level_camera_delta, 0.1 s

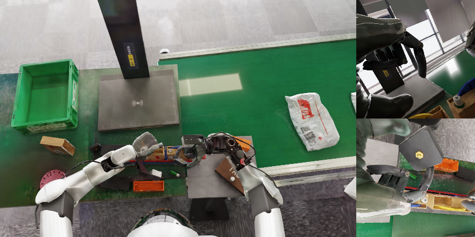R 16 1067 310, -47 29 -83, -76 35 55, 52, tips 22 105 123, 23 168 124, 2 108 56, -15 114 66, -36 110 60. L -105 1082 370, 22 91 34, -84 36 -42, 25, tips 21 -115 121, 23 -148 125, 2 -109 60, -15 -115 69, -37 -114 64. Camera 1300, -1 90 43, 100 1 0

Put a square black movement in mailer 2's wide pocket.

R500500500500500500454t500500500i500500500 L546478470497493477504t500499499i500501500
